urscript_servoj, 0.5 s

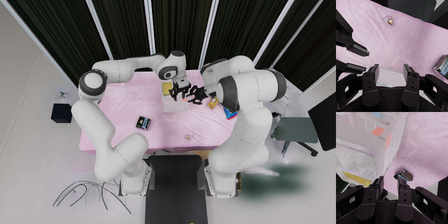R joints 12 14 -4 -142 80 136 -42, 453 -83 259, 9 69 -72, -89 -26 -36, 26. L joints 43 65 -78 -118 57 109 49, 451 -17 274, -25 -6 -97, -37 93 4, 44. Camera -193 35 1323, 45 2 -89, 1 -100 -2
servoj([0.2073, 0.2491, -0.0777, -2.4754, 1.3930, 2.3761, -0.7244]) # right
rq_move(178) # right
servoj([0.7476, 1.1276, -1.3639, -2.0605, 0.9865, 1.8964, 0.8623]) # left
rq_move(122) # left

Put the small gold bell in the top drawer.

servoj([0.1372, 0.3052, -0.0885, -2.5008, 1.5918, 2.2857, -1.1411]) # right
servoj([0.7684, 1.0766, -1.3353, -2.2659, 1.1052, 2.0581, 0.5712]) # left
